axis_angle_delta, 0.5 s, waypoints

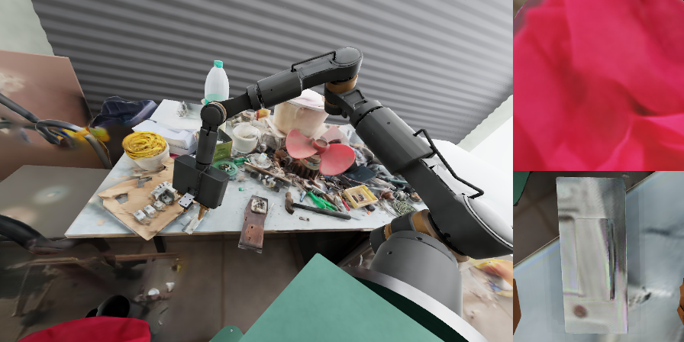R 471 -169 73, -10 23 -97, 91 41 0, 42. L 470 418 -344, 58 0 -81, 4 -100 3, 72. Base. Head -42 45. Camera 178 -33 511, 49 -61 -63, -65 -73 21

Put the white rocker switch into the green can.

right position: -0.4 0.3 -0.3; rotation: 0.06 0.40 0.92 1.1; gripper: 4.1
base: 0.0 0.0 0.0
head: 0.1 -0.1
